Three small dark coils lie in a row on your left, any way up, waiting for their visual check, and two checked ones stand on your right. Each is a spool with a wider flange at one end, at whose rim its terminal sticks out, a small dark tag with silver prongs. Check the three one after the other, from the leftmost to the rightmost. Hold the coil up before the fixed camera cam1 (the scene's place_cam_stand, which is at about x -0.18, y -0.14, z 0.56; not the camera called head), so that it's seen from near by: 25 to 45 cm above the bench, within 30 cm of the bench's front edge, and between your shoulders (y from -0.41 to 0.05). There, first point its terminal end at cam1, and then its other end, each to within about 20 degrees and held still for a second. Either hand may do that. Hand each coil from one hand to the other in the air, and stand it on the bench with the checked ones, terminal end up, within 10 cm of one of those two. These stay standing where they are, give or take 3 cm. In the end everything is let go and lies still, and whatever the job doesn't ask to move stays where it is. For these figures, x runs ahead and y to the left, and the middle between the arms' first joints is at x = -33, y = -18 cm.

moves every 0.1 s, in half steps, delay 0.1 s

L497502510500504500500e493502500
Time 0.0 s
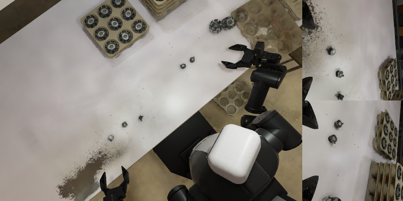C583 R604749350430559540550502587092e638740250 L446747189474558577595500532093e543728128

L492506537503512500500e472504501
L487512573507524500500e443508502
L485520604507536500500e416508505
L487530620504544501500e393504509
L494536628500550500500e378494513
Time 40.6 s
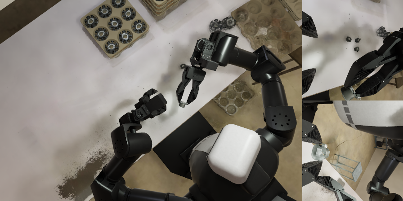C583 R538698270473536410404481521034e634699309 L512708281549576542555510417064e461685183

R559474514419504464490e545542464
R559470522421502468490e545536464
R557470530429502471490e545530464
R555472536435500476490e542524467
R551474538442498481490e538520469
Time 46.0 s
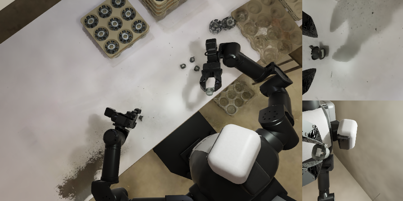C583 R563682282472446421409541504034e651712295 L479777255523597508536484592064e462693169

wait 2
R498502499e500500500
R494512495506500499490e499500502
R488526489512502497490e498498503
R481538486519504494490e498496506
R476550482526504492490e497494508
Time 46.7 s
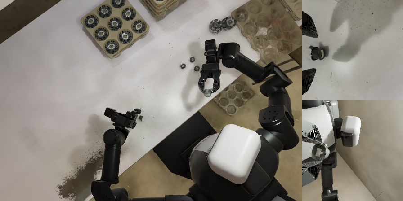C583 R561687281470451418410542508034e651712295 L479777255523597508536484592064e462693169

R474562481533502492490e494492511
R474572481538502493490e493490512
R475582484542502491490e494490511
R476592489544502491490e494490511
R479598494549500492490e493488512
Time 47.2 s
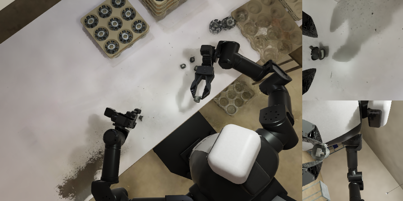C583 R554706276465482408413543524034e649710297 L479777255523597508536484592064e462693169

R483606502553498492490e495486514
R489606512556496495490e495486514
R494608521558496493490e495486514
R500606530559494494490e495484514
R504602541561490496490e495484514
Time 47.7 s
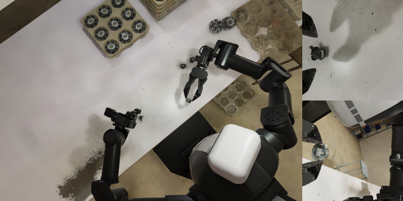C583 R551736279468531411415532542034e647707300 L479777255523597508536484592064e462693169

R509596552561486496490e492484514
R513588560558484496490e492484514
R515580566558484496490e495484514
R519574572558482496490e496484512
R517562573555480496490e496484512
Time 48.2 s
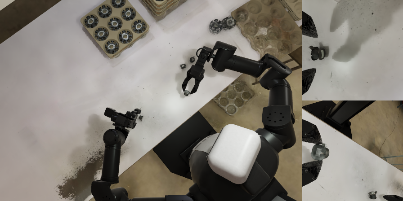C583 R555761294480575437410511542034e646704303 L479777255523597508536484592064e462693169

R519550574551478496490e494484511
R519540574548478493490e494486511
R516532575545480494490e496486509
R515524569541480496490e500486507
R515516564536482495490e501488506
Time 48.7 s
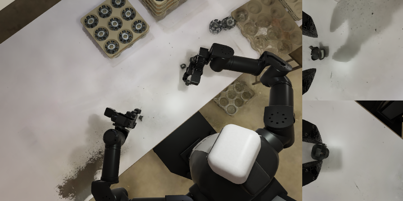C583 R560774314494596473403501526034e645701306 L479777255523597508536484592064e462693169

R512512557531484496490e501488506
R510506550527486498490e501490506
R509504542522488497490e502492504
R506500529515490496490e499494504
R502498517508494499490e499496502
